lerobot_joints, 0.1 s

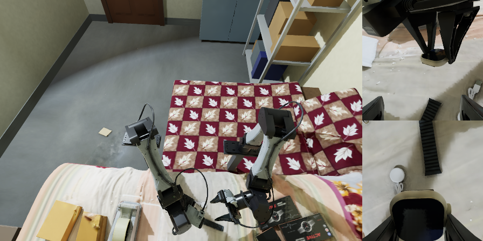R joints 33 120 84 -39 -22 -29, 337 13 135, -1 44 -90, 91 -38 -19, 44. L joints -4 97 37 12 55 57, 331 117 180, 32 -85 -43, -94 -25 -23, 68. Camera 448 -17 1025, -55 -5 -84, -9 100 0
{"right_j1.pos": 32.8, "right_j2.pos": 120.1, "right_j3.pos": 83.7, "right_j4.pos": -39.1, "right_j5.pos": -22.1, "right_j6.pos": -29.2, "right_grip.pos": 44, "left_j1.pos": -4.5, "left_j2.pos": 97.0, "left_j3.pos": 37.2, "left_j4.pos": 11.9, "left_j5.pos": 54.7, "left_j6.pos": 56.8, "left_grip.pos": 69}

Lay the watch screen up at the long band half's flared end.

{"right_j1.pos": 39.5, "right_j2.pos": 138.0, "right_j3.pos": 107.0, "right_j4.pos": -58.5, "right_j5.pos": -3.9, "right_j6.pos": -33.3, "right_grip.pos": 30, "left_j1.pos": -3.3, "left_j2.pos": 91.9, "left_j3.pos": 40.5, "left_j4.pos": -3.6, "left_j5.pos": 42.5, "left_j6.pos": 38.4, "left_grip.pos": 63}
